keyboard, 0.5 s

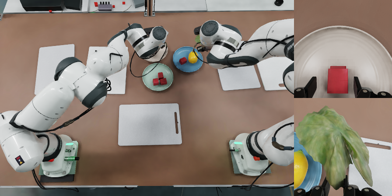R 372 899 662, 33 88 36, 91 -39 13, 25. L 30 1004 738, -6 91 41, 99 0 16, 62. Camera 1038, -1 93 36, 100 1 0

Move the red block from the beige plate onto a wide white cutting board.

R> x25 L> f1 w1 x41
